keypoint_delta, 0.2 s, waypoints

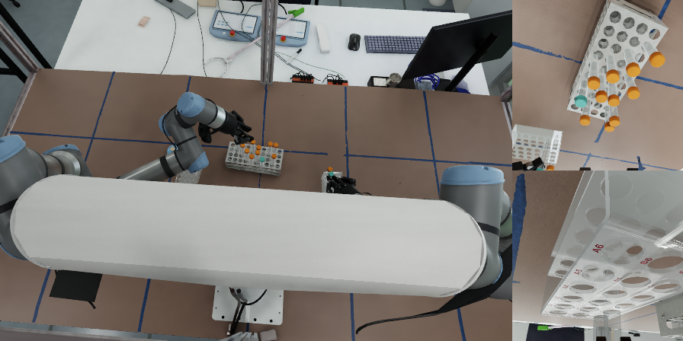R 313 1285 553, -34 53 78, -92 0 -40, 15. L -25 1115 663, 59 80 13, -21 0 98, 36. Camera 1394, 0 91 42, 100 0 0

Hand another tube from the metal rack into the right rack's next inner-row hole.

R499503501487502493514502505 L492512483506480531525480528
